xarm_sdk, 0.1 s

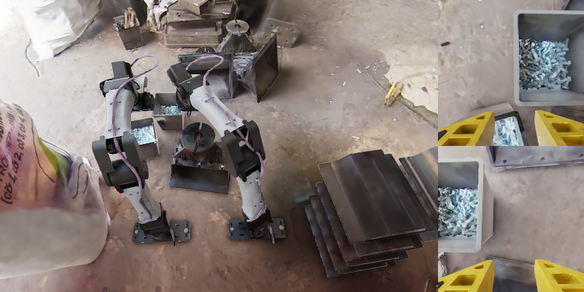R 429 55 194, 52 6 -85, 3 -100 -5, 32. L 431 234 195, 49 -5 -87, 1 -100 7, 32. Camera -193 -42 921, 51 0 -86, -2 -100 -1
right.set_servo_cartesian([428.5, 55.4, 194.3, -176.3, -31.2, -0.1])
right.set_gripper_position(284)
left.set_servo_cartesian([430.7, 233.9, 194.6, 175.5, -29.5, 3.0])
left.set_gripper_position(289)

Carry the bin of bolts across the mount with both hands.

right.set_servo_cartesian([447.2, 85.3, 188.9, -174.8, -34.2, -3.4])
right.set_gripper_position(274)
left.set_servo_cartesian([459.0, 230.7, 192.8, 174.0, -33.7, 3.3])
left.set_gripper_position(281)
